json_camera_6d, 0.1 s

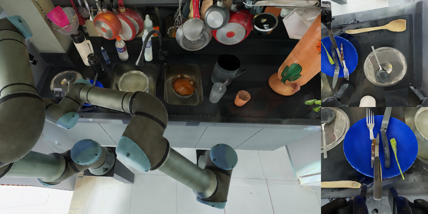R -484 -6 976, 6 -2 100, 100 7 -5, 34. L -645 -217 829, 6 25 96, -98 -18 11, 87. Camera 972, -2 -47 -88
{"right": {"position": [-0.484, -0.006, 0.976], "rotation": [0.072, -0.997, -0.028, 0.996, 0.073, -0.055], "gripper": 0.034}, "left": {"position": [-0.645, -0.217, 0.829], "rotation": [-0.199, 0.951, -0.238, -0.978, -0.177, 0.111], "gripper": 0.087}}

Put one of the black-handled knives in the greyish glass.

{"right": {"position": [-0.480, -0.007, 1.007], "rotation": [0.082, -0.996, -0.028, 0.995, 0.083, -0.062], "gripper": 0.034}, "left": {"position": [-0.645, -0.217, 0.829], "rotation": [-0.200, 0.950, -0.238, -0.978, -0.178, 0.111], "gripper": 0.087}}
